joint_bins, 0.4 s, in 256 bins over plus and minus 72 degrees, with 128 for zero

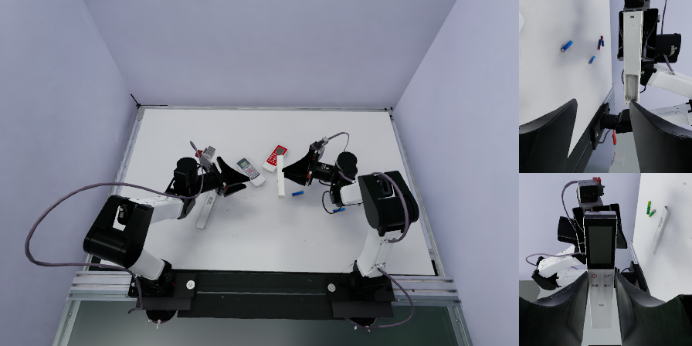R joints 10 110 40 70 -63 90, 333 -76 164, 29 96 0, -1 0 -100, 26. L joints -19 89 30 42 43 -69, 300 61 151, 46 -86 -22, -4 -27 96, 54. Camera -148 0 962, 51 1 -86, 2 -100 0

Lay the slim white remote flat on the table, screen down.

128 128 128 128 128 128 0 116 151 133 155 119 112 146
